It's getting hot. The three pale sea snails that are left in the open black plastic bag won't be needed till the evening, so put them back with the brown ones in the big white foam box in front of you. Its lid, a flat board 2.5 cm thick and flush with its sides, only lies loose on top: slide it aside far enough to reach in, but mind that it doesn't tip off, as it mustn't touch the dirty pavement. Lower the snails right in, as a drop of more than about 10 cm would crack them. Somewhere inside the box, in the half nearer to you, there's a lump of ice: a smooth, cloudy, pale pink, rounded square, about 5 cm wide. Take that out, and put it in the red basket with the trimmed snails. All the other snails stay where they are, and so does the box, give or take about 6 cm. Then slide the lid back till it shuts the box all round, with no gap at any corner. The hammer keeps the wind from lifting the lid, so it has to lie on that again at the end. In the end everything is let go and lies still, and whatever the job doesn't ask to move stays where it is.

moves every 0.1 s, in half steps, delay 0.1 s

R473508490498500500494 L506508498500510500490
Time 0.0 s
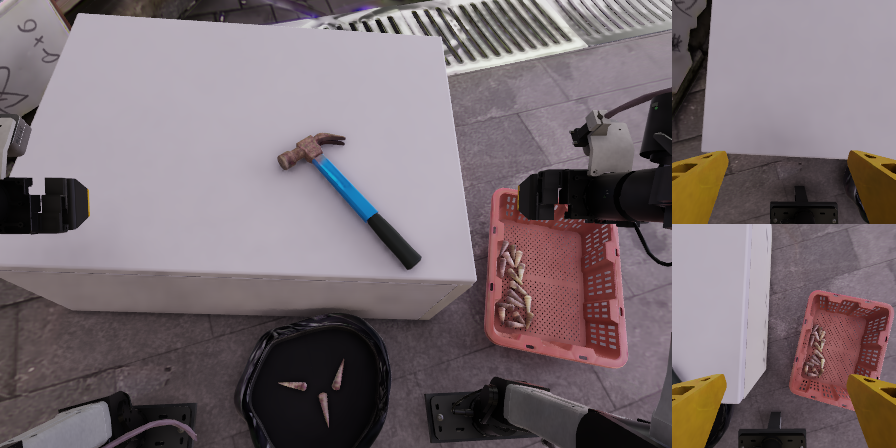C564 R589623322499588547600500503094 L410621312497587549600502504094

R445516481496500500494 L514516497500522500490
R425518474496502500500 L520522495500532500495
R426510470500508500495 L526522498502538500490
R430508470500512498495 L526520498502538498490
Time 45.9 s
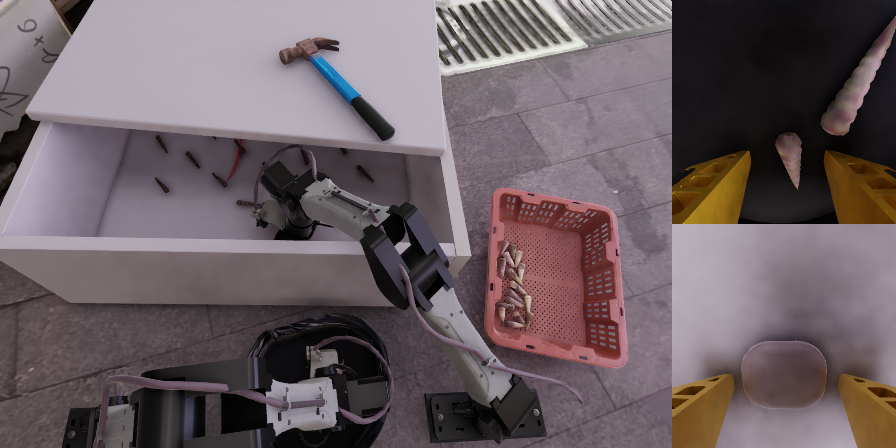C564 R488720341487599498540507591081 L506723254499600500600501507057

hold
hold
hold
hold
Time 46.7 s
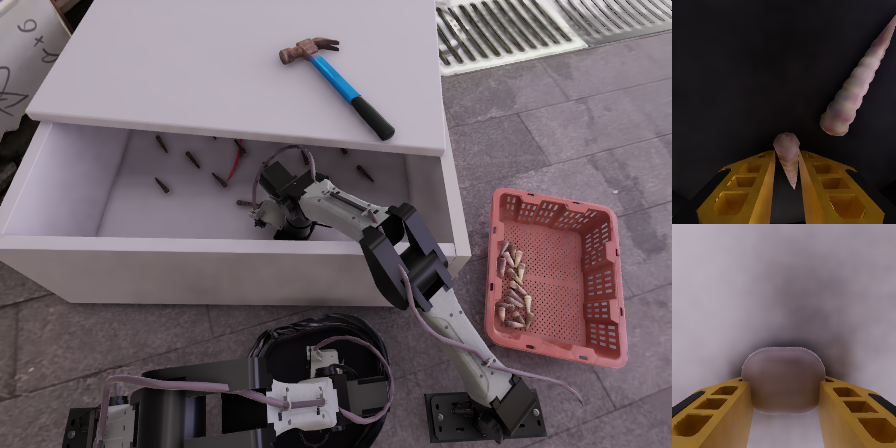C564 R487720342486599499540506591042 L507723254499600500600501507015

R504500498498500498460 L500500500500500500488
R504500498500500498460 L500500500500500500488
R504500500500500498460 L500500500500500500488
R504500498
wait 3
R516456499502508498490 L498460504
R528412500502516498490 L496418508502502500490
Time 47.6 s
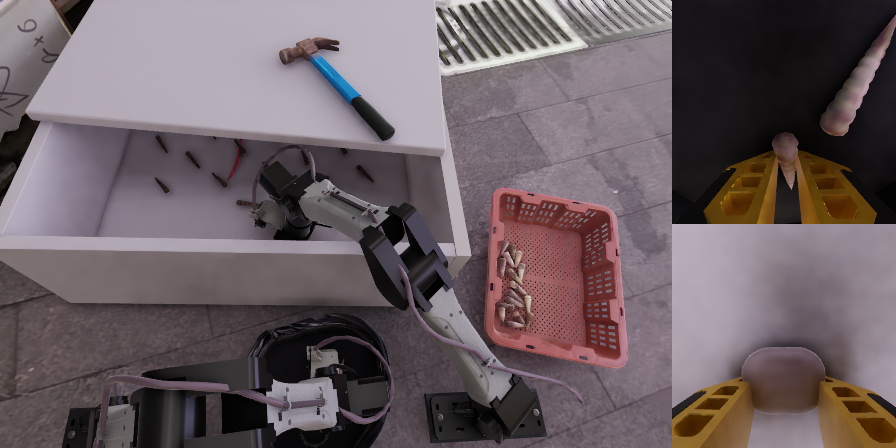C564 R487720341486599499540507591041 L506723254499600500600501507013

R552374501504522498490 L495384522504504494490
R559340521514528505490 L508364541507506484490
R538360532519522509490 L510402537507506486490
R556366537518524509490 L495412544507508490490
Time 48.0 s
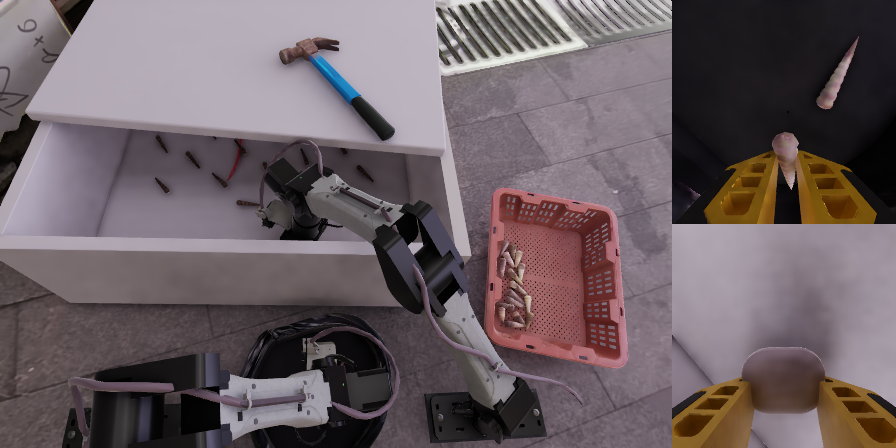C564 R494708337490599496547508588041 L505708256499600500600501507013

R581380527514528505490 L479410549506510494490
R601372522512532503490 L472388564508510492490
R605356526516534503490 L482376571511512487490
R605350526518534505490 L480380573511514489490
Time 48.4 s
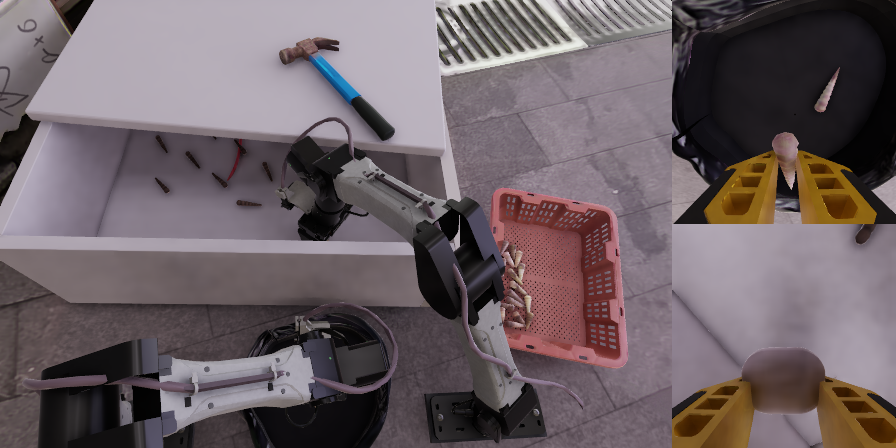C564 R505693338490599499557507582041 L501695264499600502600501505013

R607358520516534505490 L474388575511514491490
R613370513514536503490 L471392576511516491490
R616378511514538503490 L469390576511516491490
R620382507514538503490 L467392578511518491490
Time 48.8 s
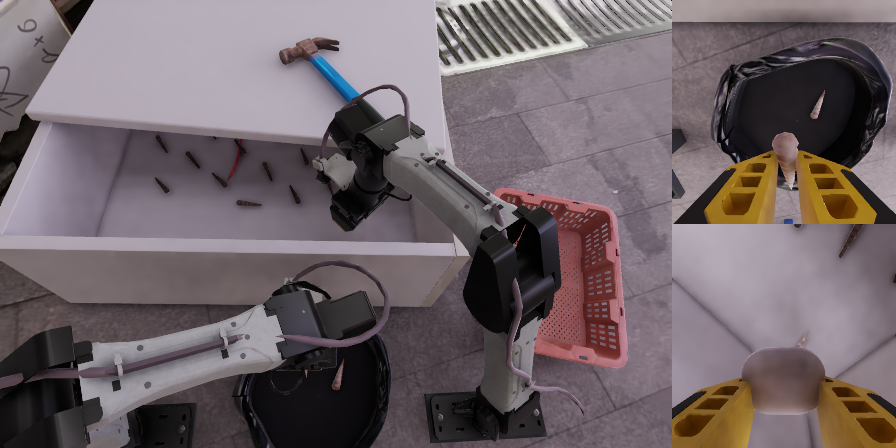C564 R521674339490599503570505571041 L496678276502600504600498502013

R622384505514540503490 L467394580511518491490
R626390503514540501490 L465398584510518493490
R628394501516542501490 L463400584508518492490
R618410505518538501490 L467416576508518492490
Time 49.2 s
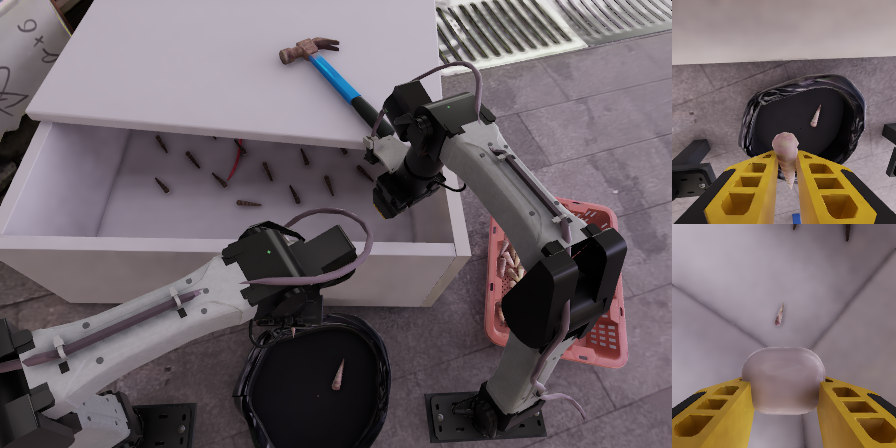C564 R539660338492600504583505556041 L491662289505600507600495497013

R608422506518534503490 L472436566506518494490
R600434502518530503490 L475452557502516496490
R574448500516522501490 L482470537500514498490
R574460494514522501490 L484476539500512498490
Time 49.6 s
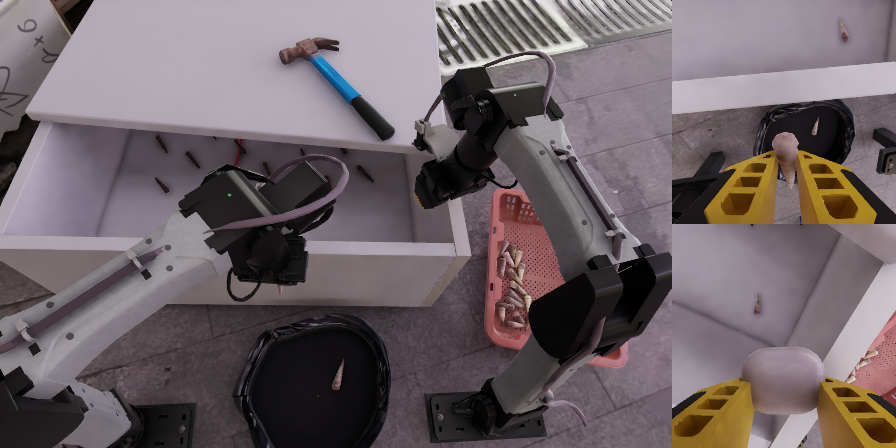C564 R555653338492599507591504541041 L486651302509599511599492493013

R583472489510524501490 L481478547498512498490
R599480486508528500490 L476476561500512498490
R577480488510522501490 L481482545500510498490
R573488486512520501490 L481488543500512498490
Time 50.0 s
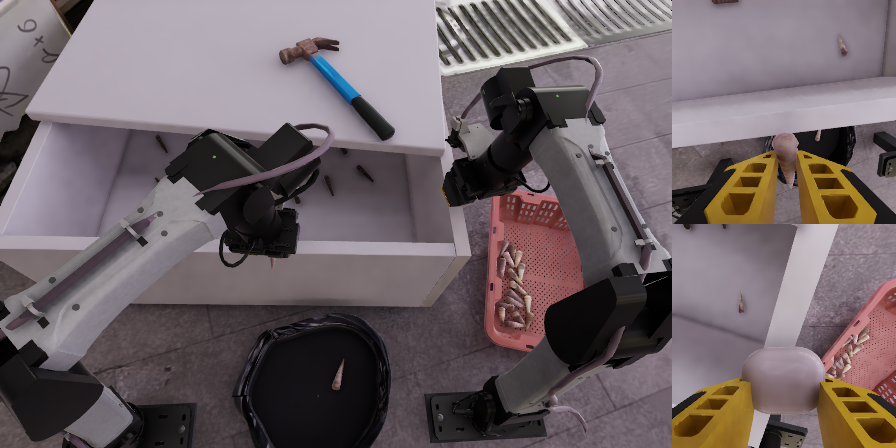C564 R567652337493599508596504529041 L483648311509599512599492490013

R575498486512522499490 L479492549498512498490
R589506483510526499490 L474496565498512498490
R569498486510520499490 L481498545498510498490
R565506486510518499490 L482506541498512498490
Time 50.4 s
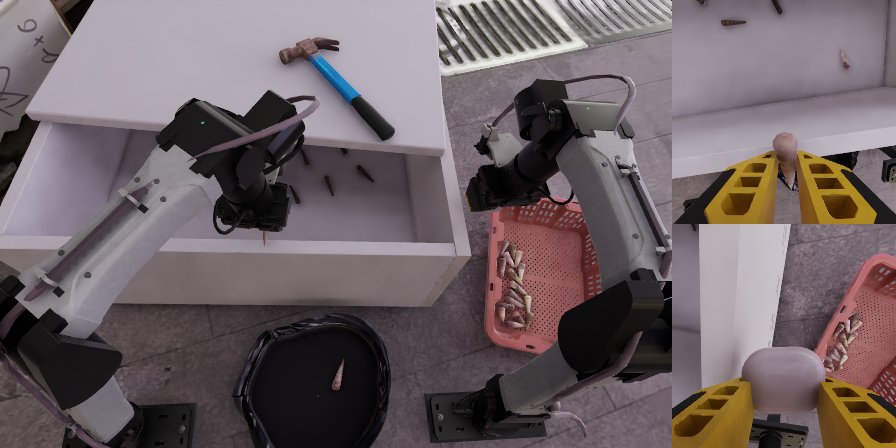C564 R577655336494599509598504518041 L480647319510599511599492487013

R567514486512520499490 L481510543498512498490
R579524481512524499490 L475516557498512498490
R561512484510518499490 L482516541496510500490
R557514483510518497490 L484526529496510500490
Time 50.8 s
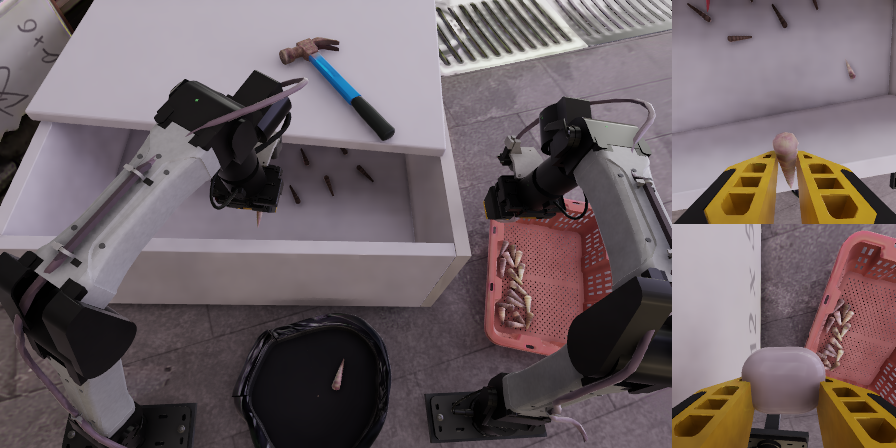C564 R588662334495599510600504505041 L476650329510599511598492484013

R561520486512520497490 L485536523496510500490
R571532480510524497490 L478548527496510500490
R557518481508520496490 L479548515492508502490
R555520483508520496490 L478560503490508503490
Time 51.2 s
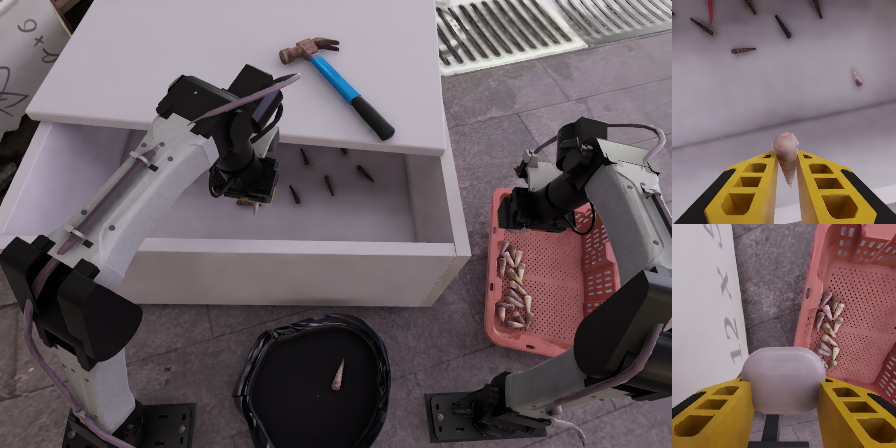C564 R596668332497599511600504496041 L475654335511599512598492481012

R561526486510522495490 L480568497490508501490
R571538480508526494490 L476578495490508501490
R555524481506520494490 L481558491490506501490
R555528481504522496490 L481556487490506501490
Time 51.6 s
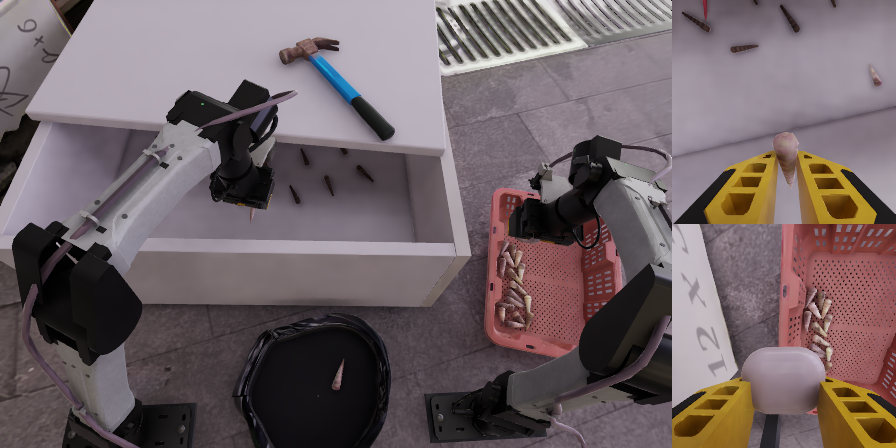C564 R605675330498599513599504485041 L471665337509599508597493478012

R563540484504524496490 L483564487492506502490
R573554478502528496490 L479580483490506503490
R555544477500522496490 L481560481490506503490
R551544477500522496490 L481560481490506503490
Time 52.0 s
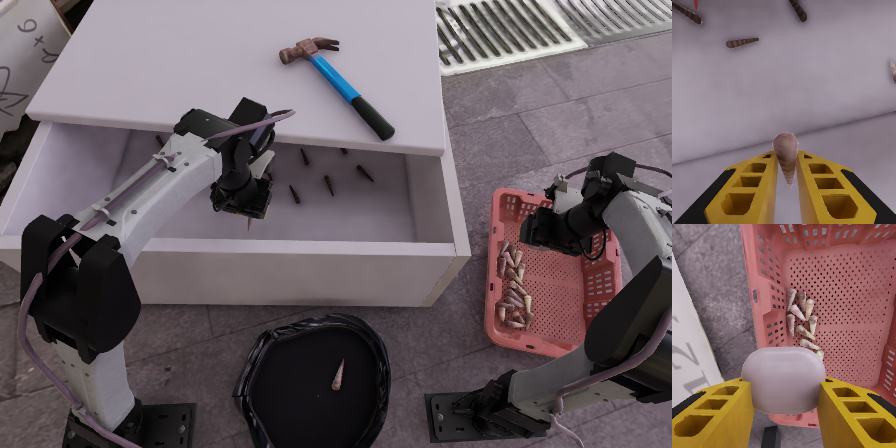C564 R613682329500599515597503474041 L470675337508600506597494476012

R559546481502524496490 L479568485492504502490
R572558476500530496490 L475582481490504503490
R556546473498524498490 L477566479488504503490
R554544475498524496490 L479566479488504505490
